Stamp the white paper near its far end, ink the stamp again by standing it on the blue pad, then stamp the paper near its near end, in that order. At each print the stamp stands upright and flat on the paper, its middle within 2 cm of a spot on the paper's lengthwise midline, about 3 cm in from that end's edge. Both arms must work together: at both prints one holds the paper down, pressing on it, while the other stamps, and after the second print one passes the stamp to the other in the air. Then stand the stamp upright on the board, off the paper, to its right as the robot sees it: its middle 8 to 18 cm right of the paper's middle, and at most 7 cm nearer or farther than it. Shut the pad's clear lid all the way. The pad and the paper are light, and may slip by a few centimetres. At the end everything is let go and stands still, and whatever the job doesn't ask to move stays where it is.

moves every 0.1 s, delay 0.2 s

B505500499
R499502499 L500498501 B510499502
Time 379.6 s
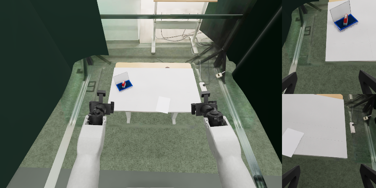C555 R589685359509562578599484502089e581653209 L442684361490562578599515500089e451653211 E500555

R499503499 L499498501 B515499503
R500502499 B518499503
R500502499 B519499504
B520498504
B520498504
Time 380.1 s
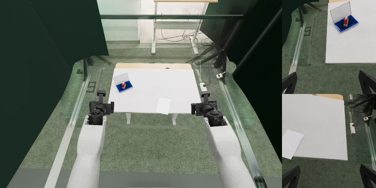C555 R587684363508562578599484503089e581652212 L440683364490562578599515501089e451652213 E500555

B520498505
B520498505
B519498504
B519498504
B519498504
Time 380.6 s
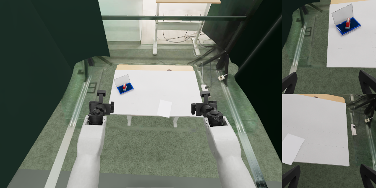C555 R586683360509562578599484502089e579651209 L439682362490562578599515500089e449651211 E500555

B519498504
B520498505
B520498505
B520498504
B520498504
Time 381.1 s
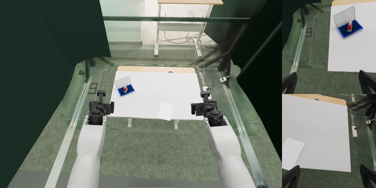C555 R582684359508562578599484503089e577652208 L436683359490562578599515501089e447652209 E500555

B520498504
B519498505
B519498505
B519498505
B519498504
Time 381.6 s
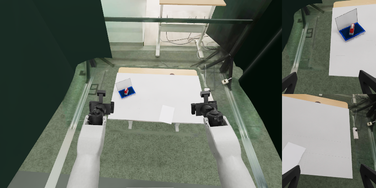C555 R585684361509562578599484501089e578651210 L439682363490562578599515500089e448651212 E500555

B520499504
B520499504
B520499504
B520499505
B520499504
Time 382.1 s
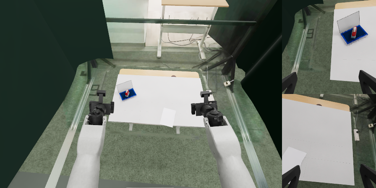C555 R583686362509562578599484502089e575653211 L436684364490562578599515500089e445653213 E500555

B519499504
B519499504
B519499505
B520499505
B520499505
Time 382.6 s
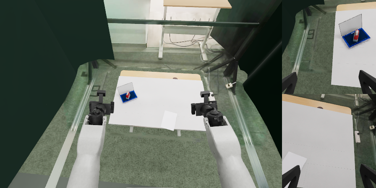C555 R586683362508562578599484503089e581651211 L439682362489562578599515502089e451651212 E500555

B520499504
B520499504
B519499504
B519499504
B519499504
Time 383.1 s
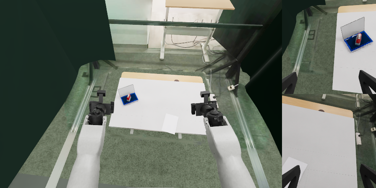C555 R591683362508562578599484503089e585650212 L444681363490562578599515501089e455650212 E500555

B520499505
B520499505
B520499505
B520500504
B520500504
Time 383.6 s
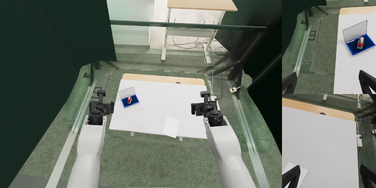C555 R586680361508562578599484502089e580647210 L440678362490562578599515501089e450647211 E500555

B520500504
B520500504
B519500504
B519500505
B519500505
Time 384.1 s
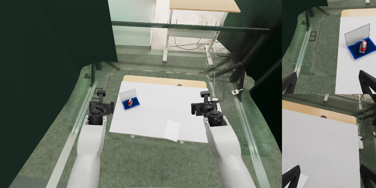C555 R589685360508562578599484502089e582652209 L442683362490562578599515501089e452652211 E500555

B520500505
B520500504
B520500504
B520500504
B520500504
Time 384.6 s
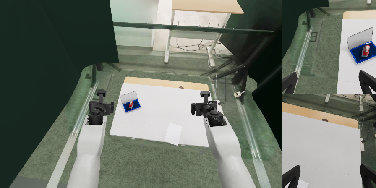C556 R585684359508562578599484502089e578652208 L438683360490562578599515501089e448652209 E500555

B520500504
B520500504
B519500505
B519500505
B519499505
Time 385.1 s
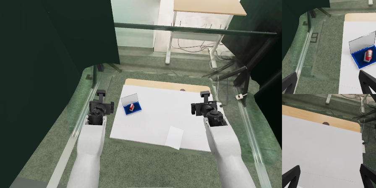C555 R584685362508562578599484502089e578653211 L437684363490562578599515501089e448653212 E500555

B520499504
B520500504
B520500504
B520500504
B520500505
